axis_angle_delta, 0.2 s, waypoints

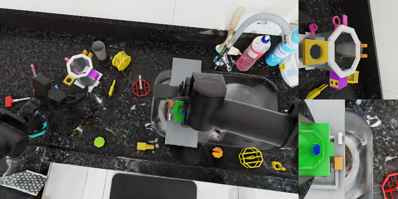R 398 -63 48, 0 0 -100, 100 -1 0, 96. L 475 367 65, 80 -33 -50, -39 -92 -1, 102. Camera 160 48 884, 31 4 -95, 12 -99 0

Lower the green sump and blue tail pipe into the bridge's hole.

right position: 0.0 0.0 -0.9; rotation: -0.61 0.11 -0.79 0.2; gripper: 8.1
left position: 0.0 0.0 0.0; rotation: 0.48 0.87 0.07 0.1; gripper: 10.2
